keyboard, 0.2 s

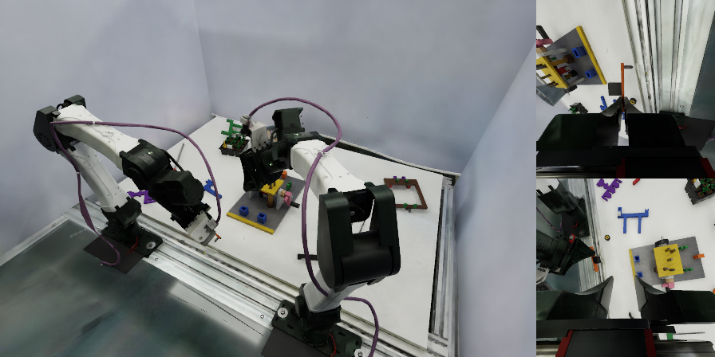R -50 484 577, -68 59 44, 60 11 79, 43. L -189 584 521, 43 89 13, -64 41 -65, 5. Camera 692, -1 63 77, 100 1 0

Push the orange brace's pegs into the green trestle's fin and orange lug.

R> a22 f6 s12 k4 q4 j1 L> a4 r8 s2 i4 e3 x5
